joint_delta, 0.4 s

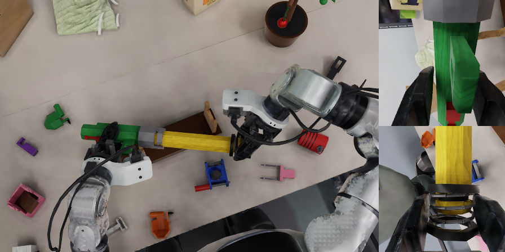R joints -77 -66 55 -6 71 79 60, 219 -90 164, -24 60 -76, 75 -39 -54, 41. L joints -16 33 5 -29 43 -2 -70, 327 124 151, 75 -39 -53, -50 17 -85, 30. Camera 66 65 940, 28 -10 -96, -33 -94 0

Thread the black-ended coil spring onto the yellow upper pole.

R462528543531551482458494 L501499500500497498502470
